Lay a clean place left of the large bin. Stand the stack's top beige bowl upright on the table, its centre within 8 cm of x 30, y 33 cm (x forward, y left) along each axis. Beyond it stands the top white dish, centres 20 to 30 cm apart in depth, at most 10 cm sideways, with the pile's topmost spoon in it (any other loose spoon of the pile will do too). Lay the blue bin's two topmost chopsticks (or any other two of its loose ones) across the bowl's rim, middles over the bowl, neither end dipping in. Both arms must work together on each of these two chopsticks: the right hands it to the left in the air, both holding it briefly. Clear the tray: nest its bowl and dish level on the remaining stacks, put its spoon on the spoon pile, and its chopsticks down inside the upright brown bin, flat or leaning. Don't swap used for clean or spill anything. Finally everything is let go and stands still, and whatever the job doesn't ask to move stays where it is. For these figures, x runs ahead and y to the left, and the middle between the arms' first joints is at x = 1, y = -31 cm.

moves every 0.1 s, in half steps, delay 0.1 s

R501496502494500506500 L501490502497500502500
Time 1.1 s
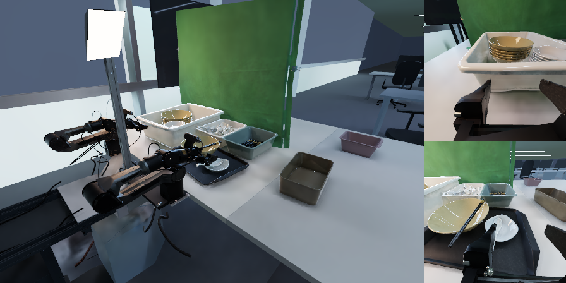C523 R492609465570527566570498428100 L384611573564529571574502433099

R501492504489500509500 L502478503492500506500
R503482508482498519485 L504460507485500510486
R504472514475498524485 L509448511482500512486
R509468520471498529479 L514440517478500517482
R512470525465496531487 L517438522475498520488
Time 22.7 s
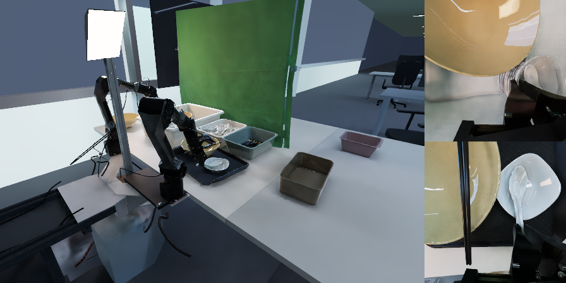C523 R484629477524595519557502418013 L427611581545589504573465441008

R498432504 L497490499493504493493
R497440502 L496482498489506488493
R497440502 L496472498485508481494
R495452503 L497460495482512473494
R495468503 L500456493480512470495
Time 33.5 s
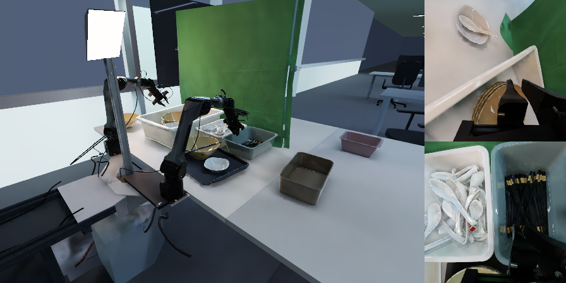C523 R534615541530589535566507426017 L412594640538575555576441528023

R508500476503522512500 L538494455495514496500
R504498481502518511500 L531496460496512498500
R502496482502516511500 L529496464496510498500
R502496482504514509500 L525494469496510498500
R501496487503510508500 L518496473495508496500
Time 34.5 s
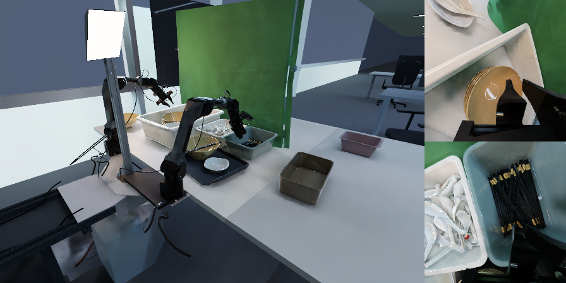C523 R539617534528591531548515414017 L422593631546575548578440518024

R496494493501504504500 L509492484
R495494496 L505492489
R495494496 L503494491
R495494496 L502494492
R495494496 L502494492
R496494498 L502496492
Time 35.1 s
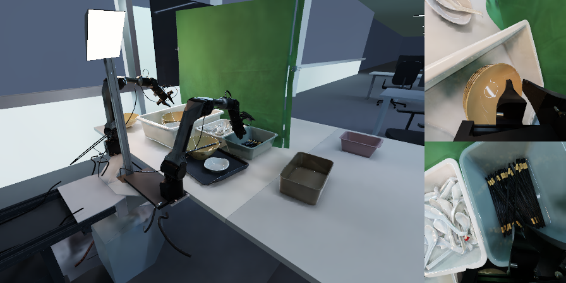C523 R539617534528591530545516412017 L423592629547575547578440517024

R497494499 L501498494
R498494501 L502502496
R500494500
hold
hold
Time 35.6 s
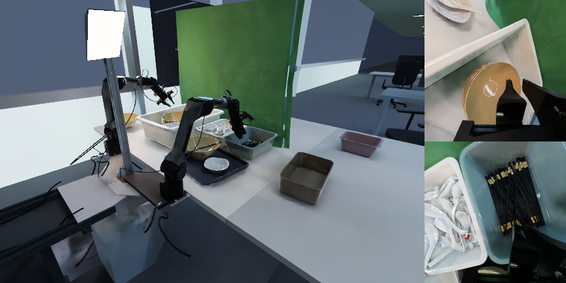C523 R538617533527591531546516412017 L424592628547575547578440517024

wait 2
R503514501498502501500
R504528502495502503500
R507552503490502507500
R509574503486504512500
R511588505485504513500
R512590504486506512500
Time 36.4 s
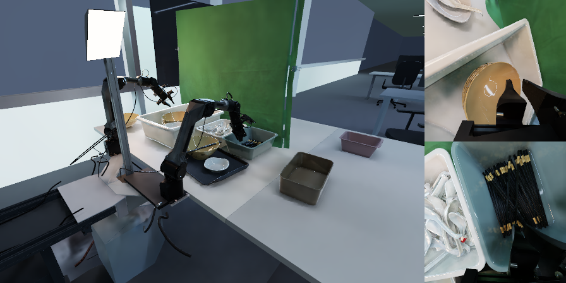C523 R539623534524593527545514412017 L424592628547575547578440517024

R512580507490504507500
R511570509493504504500
R511554509
R512542511
R510526508
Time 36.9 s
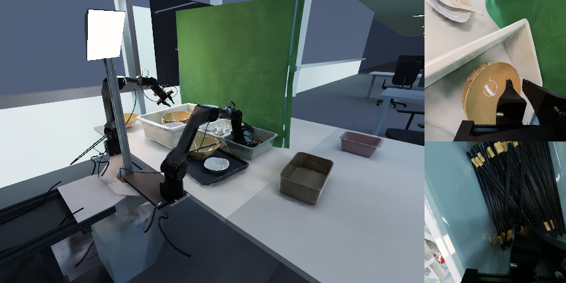C523 R540636534519596520543510410017 L424592628547575547578440517024

R509516506
R508512504
R507512503
R507512503
R507512503
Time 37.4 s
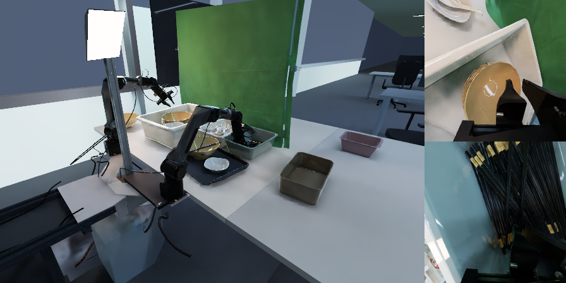C523 R540638535519596521543511410017 L424592628547575547578440517024

R506510501499500498483
R504510499500500500483
R502490499500500500495
R501472497
R498444497
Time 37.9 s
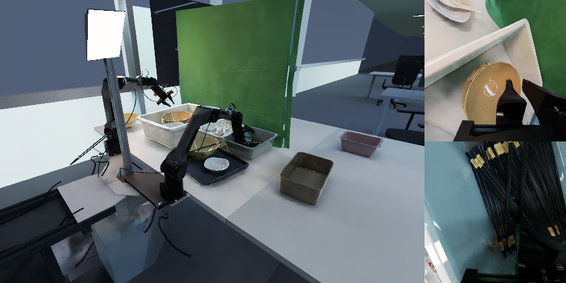C523 R541638536520596521543511410004 L424592628547575547578440517024

R498418497502500499500
R498398497505500497497
R496386498507500496497
R496398498507500496497
R495412496507500496497
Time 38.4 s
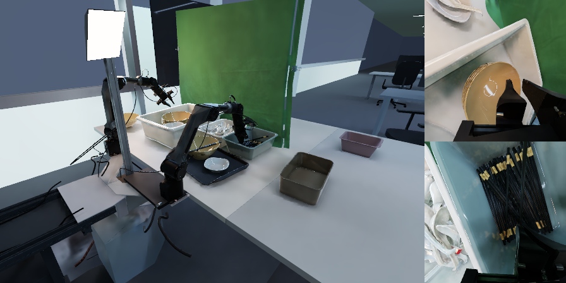C523 R542625536522595522542511410004 L424592628547575547578440517024

R494442494
R493464497
R493476497
R494478499
R494480499
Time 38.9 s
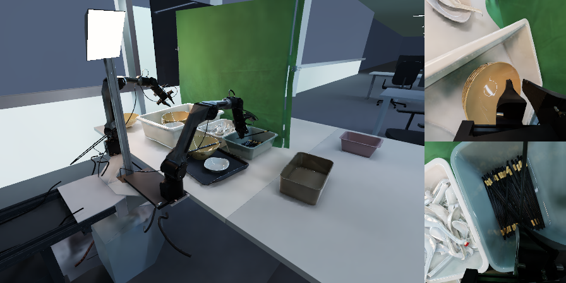C523 R542618536523594524542512410004 L424592628547575547578440517024

R494480499
R496482501
R496486501
R498492501
hold
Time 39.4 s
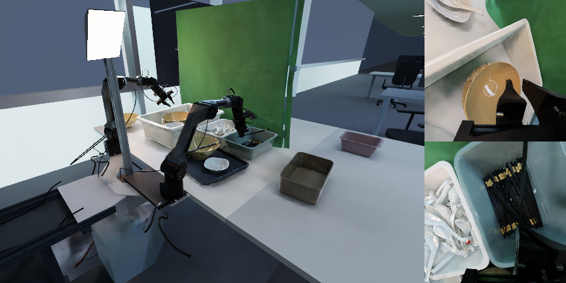C523 R542616535523594524542513410004 L424592628547575547578440517024

hold
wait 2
R485498503500494500497 L511498491500504500500
R473496506500490500497 L519496482497508499500
R452492508503482501497 L537494465497516499500
R434490513504476502497 L549490455496522498500
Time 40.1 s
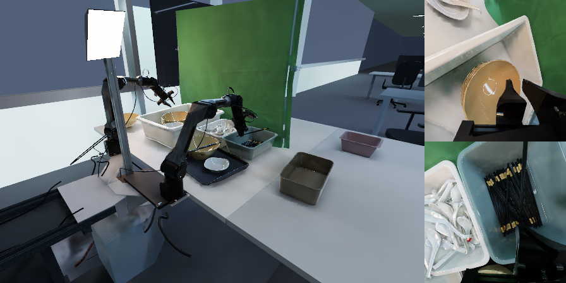C523 R540614535523594525544513411004 L425592627548575545578440516024

R421488519504472502497 L561486447498526497500
R415486521506470501497 L567482443498528497500
R412486520506468501497 L568484440498528497500
R413486517506468501497 L568486440496528498500
R413486517506468501497 L569488442496528498500
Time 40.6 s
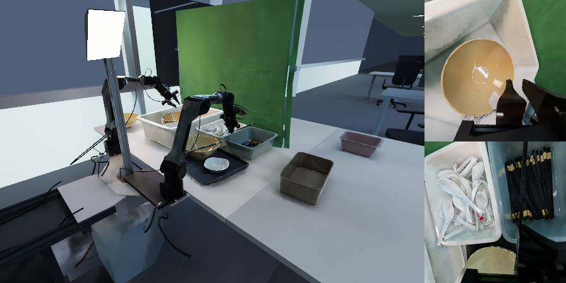C523 R524610538516593532561516422004 L438589615557575534579438504024

R413486517506468501497 L569488442496528498500
R413486517506468501497 L570488439496528498500
R411486519506468501497 L568488440496528498500
R413486517506468501497 L568488440496530498500
R413486517507468503497 L568488440496530498500
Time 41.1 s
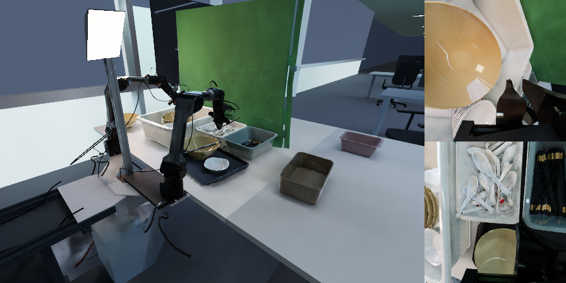C523 R506605541507592538576519438004 L452587603563575520577437492024

R413486517507470503497 L570488439493530497500
R412486516507470503497 L569488437493528497500
R414486515506470501497 L565488439494528499500
R421488515506472501497 L559490444496526498500
R439494510504478502497 L546492457497520499500
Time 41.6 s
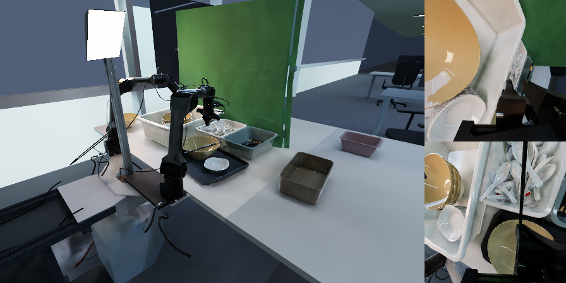C523 R489601545498590543587523457004 L465585591567574504573435480024

R450498507502482503497 L539494464499516498500
R457500505501486502497 L533492470499514498500
R461502502501488502497 L528492474499514498500
R465502502499488503497 L524494479499512498500
R471502500498490501497 L519496482499510498500
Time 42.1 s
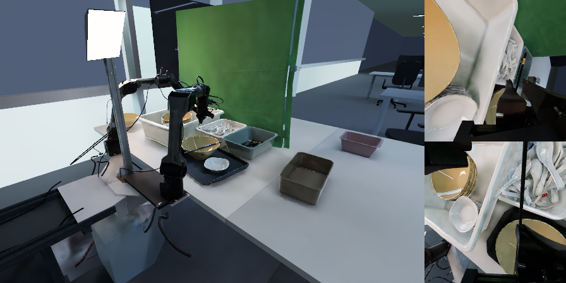C523 R480598547492589545592524468004 L473584584567574496571434474024

R476504500498492501497 L517496486499508498500
R478502500500494500497 L517496486500508500500
R479500502501494502497 L517494486500508500500
R479500502501492502497 L516494484500508500500
R482502502501494502497 L514496488500506500500
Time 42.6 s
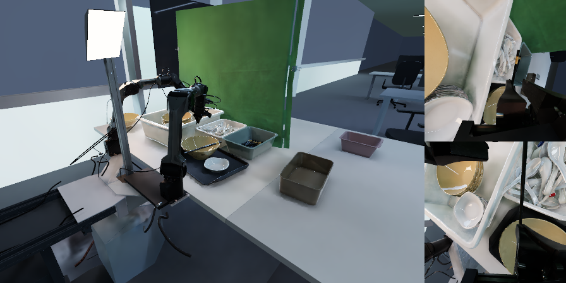C523 R476598547490589545593525472004 L476584581567574493569434471024

R487502502 L507498493
R491502501 L505498497
R494504499
R494504499
R494504499
R496504501
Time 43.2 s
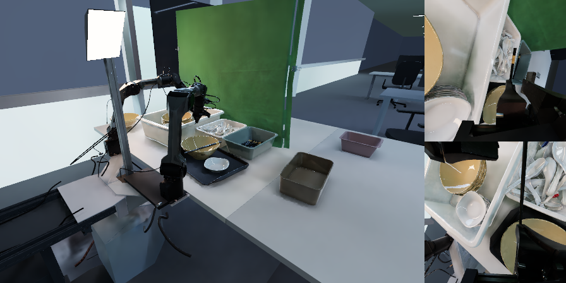C523 R474597547488589545593525475004 L477584580567574491569434470024

R497504499
R497504499
R499504498
hold
hold
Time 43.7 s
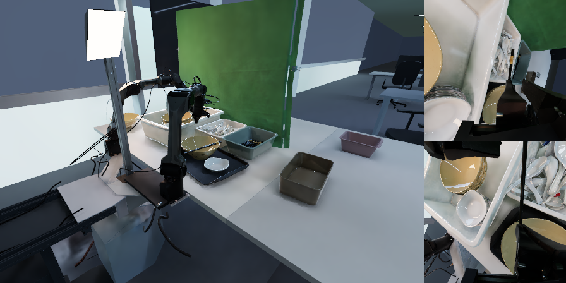C523 R474598547488589545593526475004 L477584580567574491569434469024

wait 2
L508512497
L514524493497500499500
L522534493
L524538493
L523534494497498499500
L519530497
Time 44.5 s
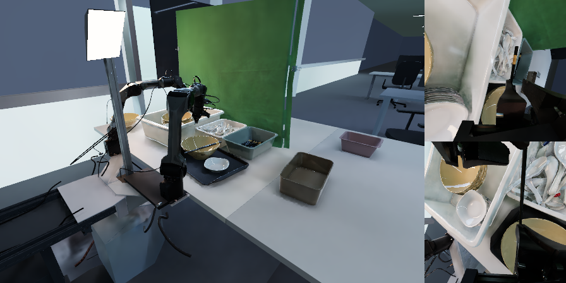C523 R474598547488589545593526475004 L480588578567574489569434470024

L513520498
L512516499
L512516499
L513518501
L513518501
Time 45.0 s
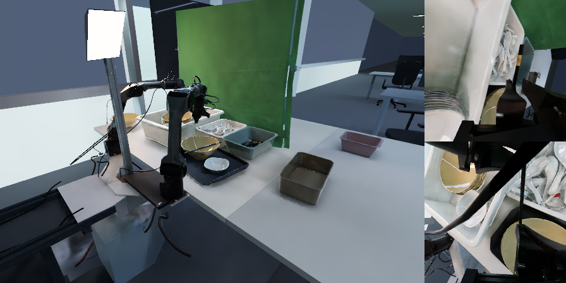C523 R474598547488589545593526475004 L483591577567574489569433471024

L513518501
L508512502
L506506501
L502502503502498499476
L502502503502498499476
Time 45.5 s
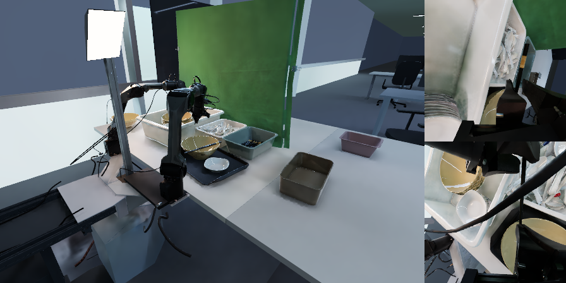C523 R474598547488589545593526475004 L484594577566574489569434471017

L502502503502498499489
L502502503499498498494
L501502504499498498494
L501502504500498500494
L502500503
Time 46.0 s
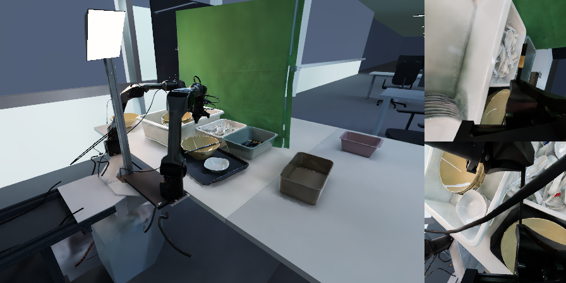C523 R474598547488589544593525475004 L485594577566574489569434470006

L501498504
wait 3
R499498503500500500525
R499498503500500500525
R503484493500500500518
R504470485
R505460475 L485500503503500501494
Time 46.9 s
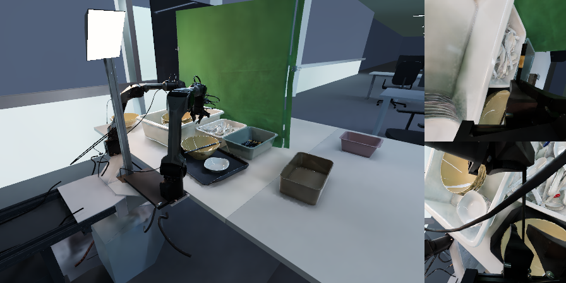C523 R474597547488588545594525475028 L485594577567573490569433474006

R504454471 L475502510503496501494
R507470478 L450504522501488502494
R506486487 L431498537501482502494
R504498492 L430492540501480502494
R504502492 L427492542501478502494
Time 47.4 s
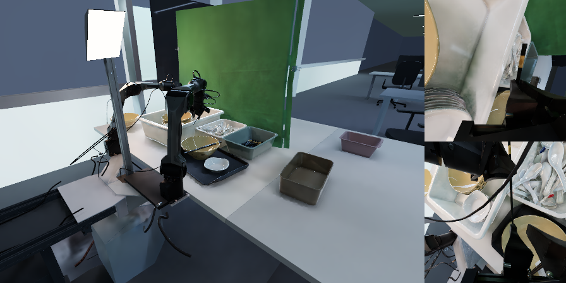C523 R474590544487588546594526476028 L478596581566575494572434479006

R504502495 L423494540499478503494
R504502495 L419496540499476503494
R504500495 L418496543499476503494
R503500498 L420496542499476503494
L417498541499474503494
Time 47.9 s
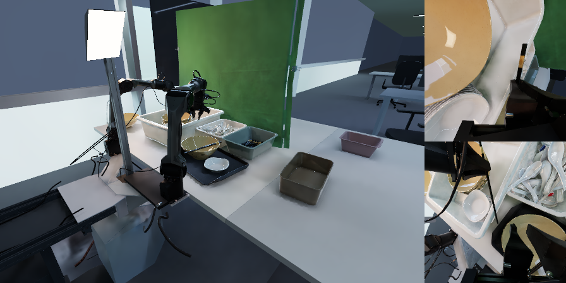C523 R474590544487588545594526476028 L464596588565576503576436490006

L417498541499474503494
L417500541498474501494
L417498541498476501494
L416500540499476503494
L417500539498476504494
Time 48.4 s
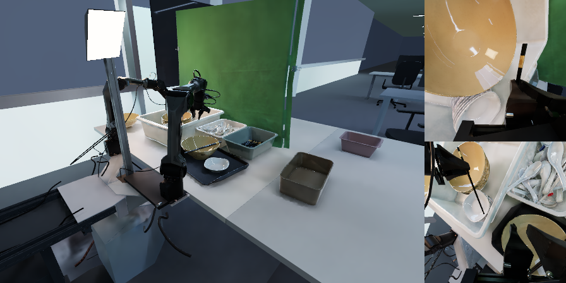C523 R474590544487588545593526476028 L448596597562577514578437505006

L417500539497476502494
L416500540497476502494
L415502535497476502494
L416502532498476504494
L417502531495476503494
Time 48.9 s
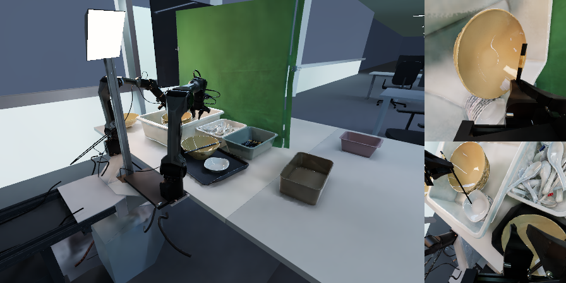C523 R474590544487588545593526476028 L430596607557578524576438521006

L416502532495476503494
L416504532495476503494
L416504530495476503494
R507504500500502500500 L416504530495478503494
R515508497500506500500 L416504530495478503494
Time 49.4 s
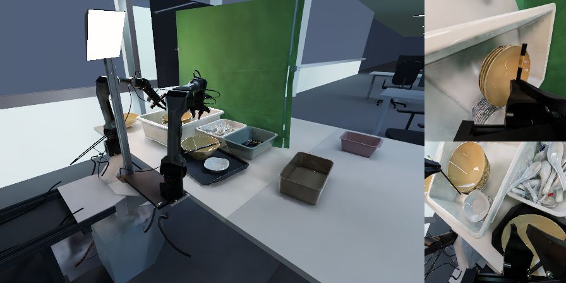C523 R474590544487588545593526476028 L413596616551580533571440536006

R525512498500510500500 L416506530495478503494
R531516499500512500500 L417506527495478503494
R538520499500516500500 L417504527495478503494
R545524499500518500500 L417504527493478504494
R549526498500520500496 L418506529493478504494
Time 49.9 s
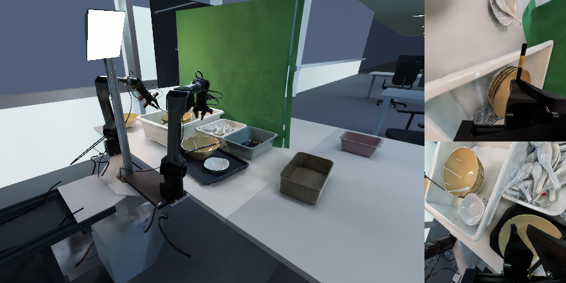C523 R479591543490588546591526469028 L397597625543581540564441550006

R554530498500520500500 L419506530495478503494
R555532499500520500500 L421508534495478503494
R555534499498522501500 L421512534494478502494
R555536499498522501500 L421512534492476503494
R554536498499522503500 L421514534491476501494
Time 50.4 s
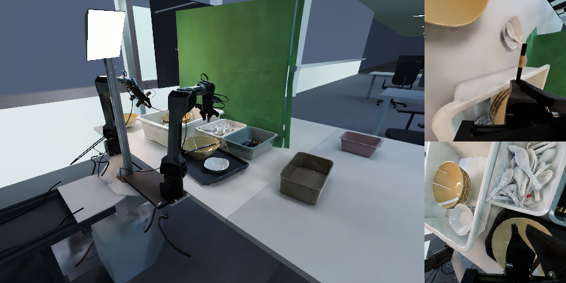C523 R490594543497588548586527457025 L380597632535582546555443561006

R555536496501522502495 L421512534493476500494
R557536498500522500495 L420512535493476500494
R555534499500522500500 L421512534494476502494
R555534496500522500500 L422512535494476502494
R555534496500522500500 L421516534493476500494
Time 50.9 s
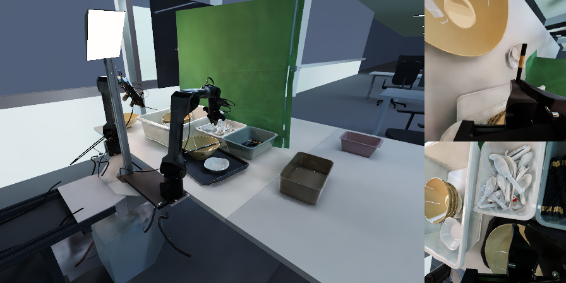C523 R501599542504587548578528444020 L364599641526583549543445571006

R555534496500520500500 L421516534493476500494
R555536496500520500500 L423520532493476500494
R555536496501520502500 L423522532493476500494
R555534496501522502495 L425526531493476500494
R555534496500522500495 L423528532493476500494
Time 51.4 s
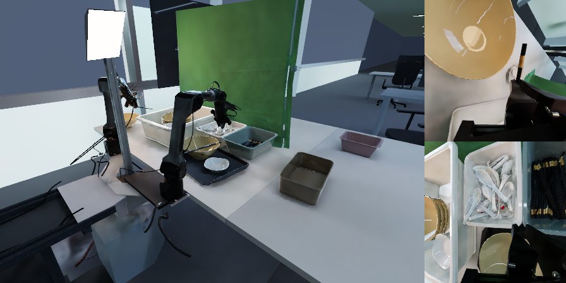C523 R512604542510587548569529434019 L348602649517585550530447579006

R554532498500522500500 L424528534494476499494
R555530499502522499500 L422528535496476501494
R558526500502522499500 L422528535496474501494
R559522501503520498500 L421526536496474501494
R559522501503520498500 L421524536496474501494
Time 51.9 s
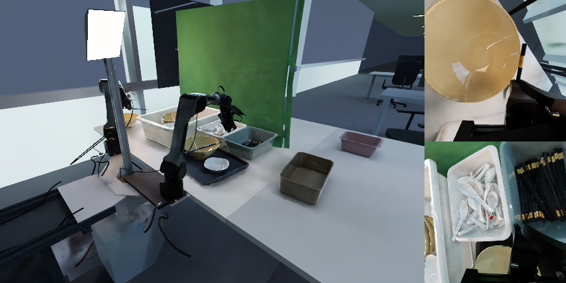C523 R522610540516587546557529423016 L333608657508586550515450585006

R559522501504520499500 L421526536496474501494
R556520501504520499500 L429528531496476501494
R549518501503518498500 L439528524494480499494
R537514502503514498500 L455524516494486499494
R531512503503510498500 L467526508497490499494
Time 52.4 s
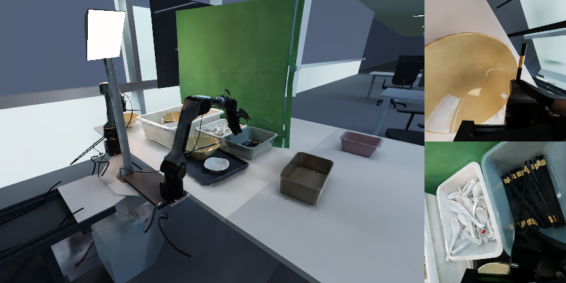C523 R532613540522587544547531417016 L319613664500587549501451587006

R526510502502508499500 L476526504497492499494
R524508503501506497500 L481526503497494499495
R520508501501506497500 L482524502497494499494
R514506503 L485514503
R514506503 L488512501
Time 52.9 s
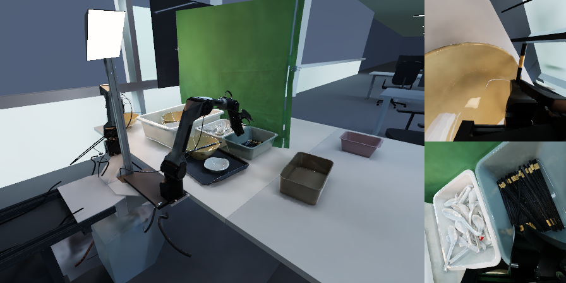C523 R536615540525587544542531415016 L315619666498588548496452588006

R514506503502504499500 L491512501
R516506502 L493516500
R516508502502504499500 L494520499
R513506501 L497518495
R509506503 L498514494
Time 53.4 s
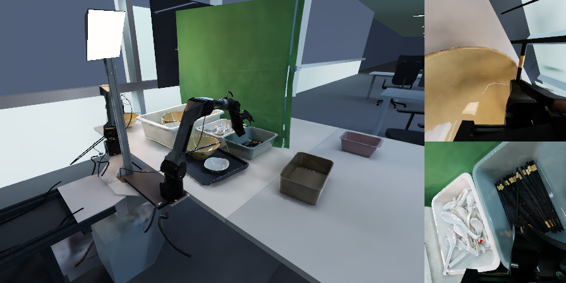C523 R538615540525587543540531414016 L313620667497587549495451587006

R505504504 L497510492
R505504504 L498508494
R505502504 L498508494
R505502504 L498508494
R504502502 L498508494
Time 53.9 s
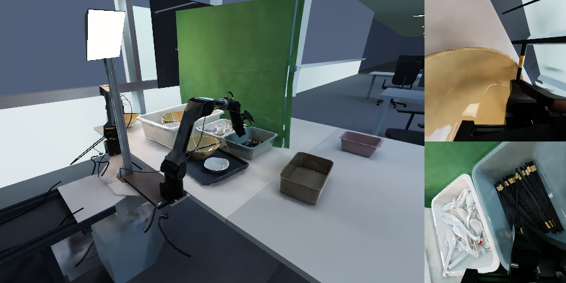C523 R539616540526586543539531414016 L313621667497588548494452587006

L499504496
hold
hold
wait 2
R500516500498500504500 L501502497498500501514
R500530500497498507500 L501502497498500501509
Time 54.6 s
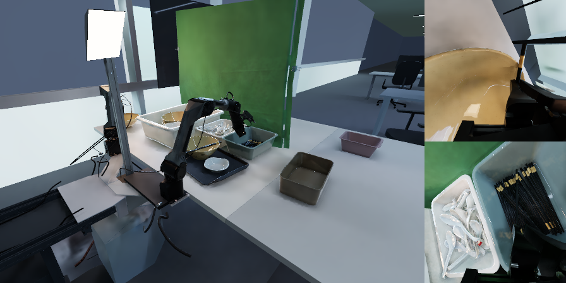C523 R540616540526586543540531414016 L313622667497588548494452588007

R500552500493496512500 L505488489500502500506
R498568501491494518500 L509472484
R496576505492494520500 L523458473501506502500
R494578506492494520500 L534446465503510501500
R494570509494494516500 L554448462504518502500
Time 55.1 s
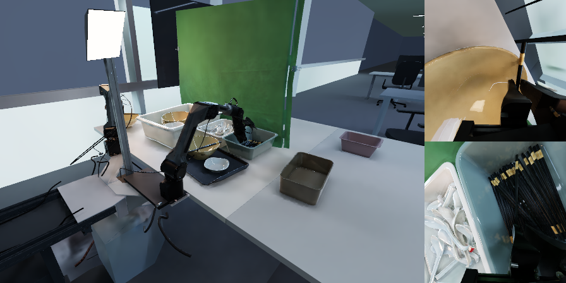C523 R541628540519590540539530413016 L314620663498588547496453588015

R496558512495496511500 L568456461506522501500
R496542512497496507500 L582462464506526501500
R496530512 L587464468507526500500
R495514511 L586464471510526501500
R496504508 L584464470510526501500
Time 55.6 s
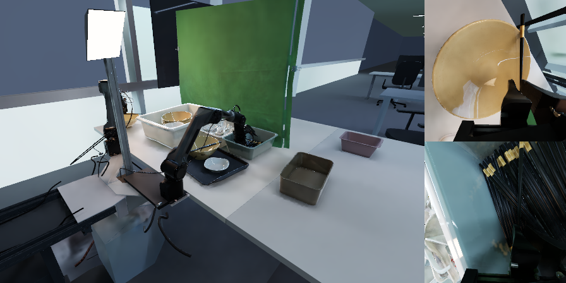C523 R541638542514592537539529413016 L326614654504588547511453588015

R492504506 L584464470510526501500
R491506504 L584464470509526499500
R489506502 L585464469509526499504
R489506502 L584464468509526499500
R491504501499500503484 L584466468509526499500
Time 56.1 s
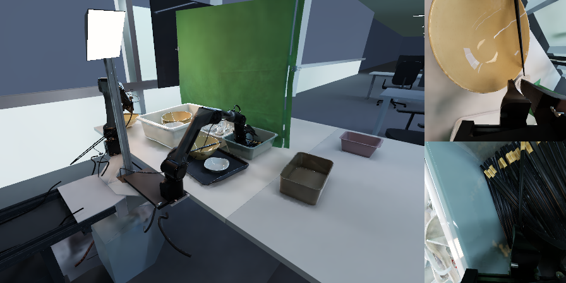C523 R542638543514592538539530413016 L340610647511587548526451583016

R493504500499500503484 L585466465507526500500
R494486499 L585468465507526500500
R496468498 L586468464506526498500
R496440498 L585468462506528498500
R496420498 L583470461505526497500
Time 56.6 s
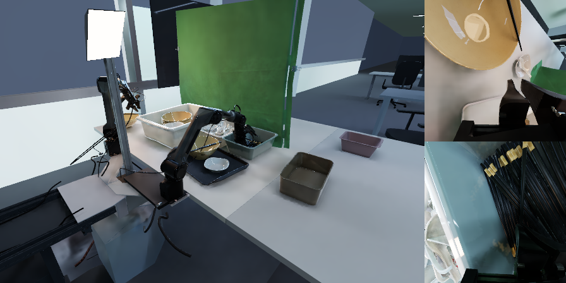C523 R541638543512592537539530413005 L357605640520585549543448574018

R501422497 L560476472505518497500
R503422498 L549480477504514495500
R503430498 L544482480502512496500
R503436498 L543480481503512498500
R504440495 L539482483503510498500
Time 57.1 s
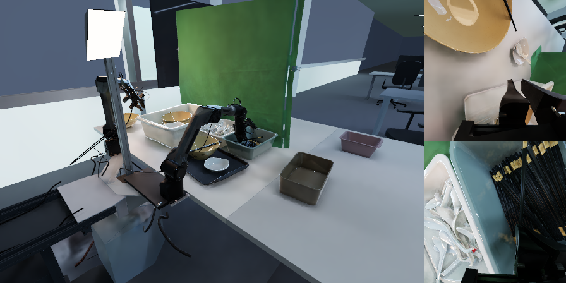C523 R540627543510592537538531413005 L367602635526584548552446567018

R504448495 L530484487502508496500
R504454495 L524486489502506496500
R505456497 L522486490502506496500
R505458497 L524486489502506496500
R505458497 L524486489501506497500
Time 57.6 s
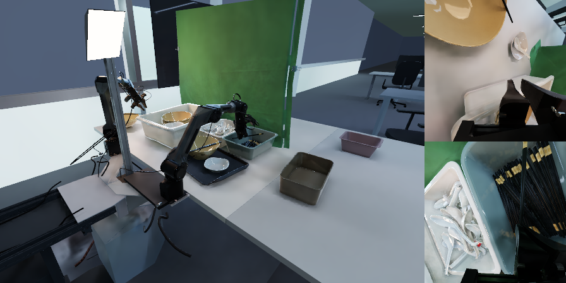C523 R540622543510592537538531413004 L371601633528584547555446564018

R504458495 L524486489
R504462495 L522488490
R504468495 L517486493
R505472497 L511488495
R505474497 L509488496
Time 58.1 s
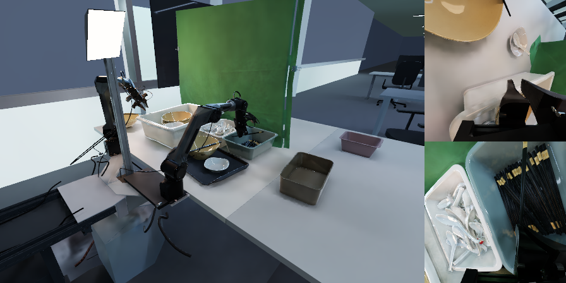C523 R540619543510592537538531413004 L374600632529584546556446562018

R505474497 L508488497
R505476497 L508488497
R503480498 L506490498
R502486499 L504492499
R500494500 L503494501
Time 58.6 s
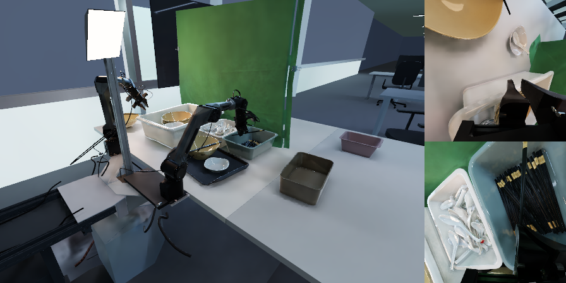C523 R541616543512592537538531413004 L374599631530583546556445563018

L501496502
hold
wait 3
R493498500502496499496 L511496495503506501500
R485496503502494499496 L521492488503510501500
R476496504502490499496 L542488479503516501505
